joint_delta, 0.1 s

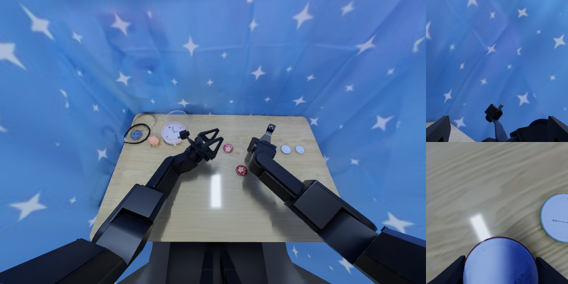R joints -12 17 44 -91 -24 -70 51, 515 -202 46, 51 -27 -82, -46 -89 0, 50. L joints 10 -8 -21 61 37 -66 21, 496 2 182, 42 -76 50, -85 -15 50, 73. Torso joints 32. Base. Camera 218 27 613, 50 -1 -87, -1 -100 1

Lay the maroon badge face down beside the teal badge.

R500494487517484519477459 L500500500500500500500501 B500500500
